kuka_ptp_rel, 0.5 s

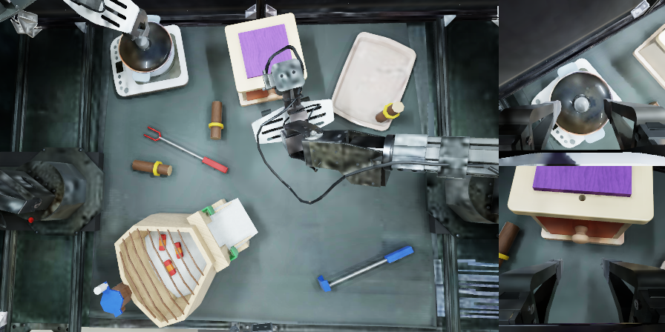R joints -10 15 16 -42 49 91, 174 -40 88, 54 17 -82, 29 -96 -1, 43. L joints 55 -5 19 2 55 -7, 322 252 176, 29 -17 -94, -50 -86 0, 52. Camera -1 5 702, 9 3 -100, 0 -100 -3

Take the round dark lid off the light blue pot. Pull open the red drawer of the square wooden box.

R: PTP_REL {A1 -0.78, A2 3.77, A3 -4.88, A4 1.26, A5 4.30, A6 -0.13}
R: GRIP(42.2)
L: PTP_REL {A1 0.03, A2 0.20, A3 0.03, A4 -0.07, A5 0.12, A6 0.22}
L: GRIP(51.7)
